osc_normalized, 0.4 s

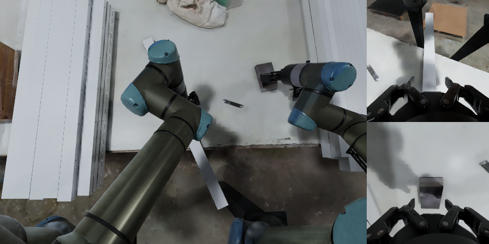R 647 -358 46, 42 7 -91, -18 98 0, 87. L 474 22 55, -39 -16 -91, -38 92 0, 88. Camera 354 37 758, 14 -2 -99, -3 -100 2

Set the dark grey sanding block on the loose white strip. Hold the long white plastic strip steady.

[0.004, 0.001, -0.036, 0.000, 0.000, 0.000, -0.99, 0.000, -0.001, -0.041, 0.001, 0.000, -0.014, -0.77]
